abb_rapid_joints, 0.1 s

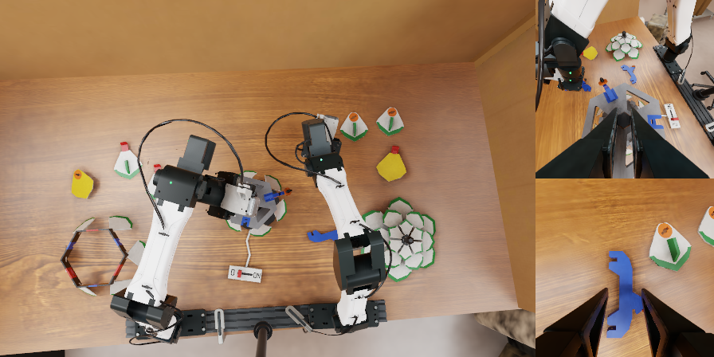R joints 10 127 91 -31 19 21, 508 -215 43, 45 -24 -86, -29 -95 12, 42. L joints -20 115 116 -88 49 86, 323 0 254, -20 -72 -66, -96 28 -2, 16. Camera 271 -28 1115, 12 -2 -99, -4 -100 1
T_ROB_R: MoveAbsJ [10.3,126.6,91.2,-30.9,18.5,20.9], vmax, fine, tool0;
T_ROB_R: g_MoveTo 42.3;
T_ROB_L: MoveAbsJ [-20.4,114.6,116.5,-87.8,49.3,86.1], vmax, fine, tool0;
T_ROB_L: g_MoveTo 15.8;

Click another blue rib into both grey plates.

T_ROB_R: MoveAbsJ [9.7,128.3,91.4,-29.1,18.1,20.3], vmax, fine, tool0;
T_ROB_R: g_MoveTo 41.8;
T_ROB_L: MoveAbsJ [-19.8,116.4,117.5,-87.8,51.6,86.1], vmax, fine, tool0;
T_ROB_L: g_MoveTo 0.0;
